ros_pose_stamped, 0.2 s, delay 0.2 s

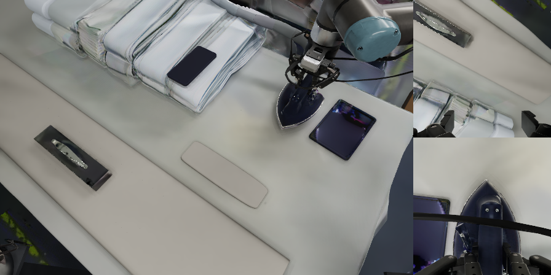R 552 -286 115, 1 1 -100, 53 85 1, 32. L 380 582 430, 49 1 -87, -1 100 1, 88. Camera 20 -53 686, 51 7 -85, 7 -100 -4
right_pose: {position: {x: 0.5522, y: -0.2860, z: 0.1146}, orientation: {x: 0.277, y: 0.961, z: 0.004, w: 0.003}}
right_gripper: {position: 0.0324}
left_pose: {position: {x: 0.3805, y: 0.5821, z: 0.4296}, orientation: {x: -0.002, y: 0.967, z: 0.004, w: 0.255}}
left_gripper: {position: 0.0876}

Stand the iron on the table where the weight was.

right_pose: {position: {x: 0.5552, y: -0.2784, z: 0.1119}, orientation: {x: 0.276, y: 0.961, z: 0.003, w: 0.000}}
right_gripper: {position: 0.0000}
